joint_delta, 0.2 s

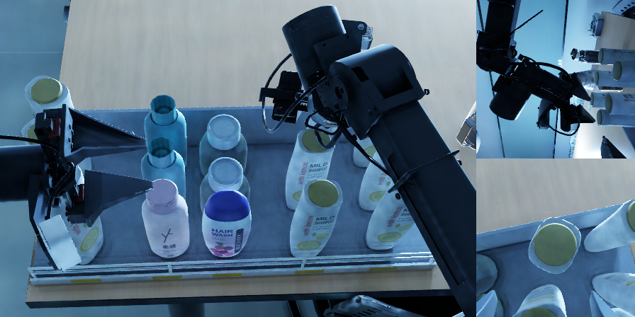R joints 24 119 130 -70 20 30, 477 -150 232, 54 -12 -83, -19 -98 2, 62. L joints -10 85 65 15 76 97, 327 81 329, 7 -100 0, -1 0 -100, 84. Camera 5 1 872, 52 -4 -85, -1 -100 4

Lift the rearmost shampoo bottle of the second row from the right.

R496513503521530527500 L500500500500500500501
